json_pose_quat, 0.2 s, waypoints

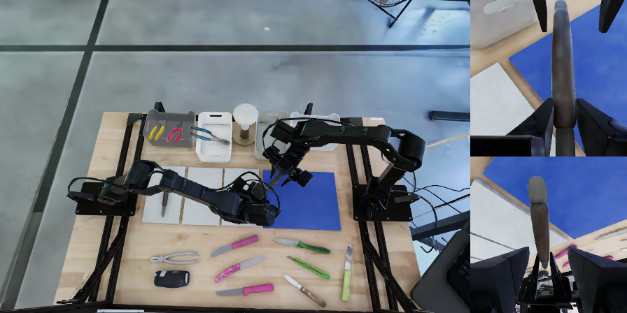R 55 -118 106, -43 36 -83, -67 -75 2, 44. L 8 -66 84, 56 -48 -67, -65 -76 -1, 17. Camera -290 25 1024, 43 1 -90, 2 -100 0
{"right": {"position": [0.055, -0.118, 0.106], "rotation": [0.098, -0.893, 0.342, 0.277], "gripper": 0.044}, "left": {"position": [0.008, -0.066, 0.084], "rotation": [0.138, 0.856, -0.321, 0.381], "gripper": 0.017}}

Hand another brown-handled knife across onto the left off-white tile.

{"right": {"position": [0.035, -0.129, 0.114], "rotation": [0.078, -0.909, 0.289, 0.290], "gripper": 0.045}, "left": {"position": [0.003, -0.036, 0.081], "rotation": [0.127, 0.866, -0.292, 0.385], "gripper": 0.000}}
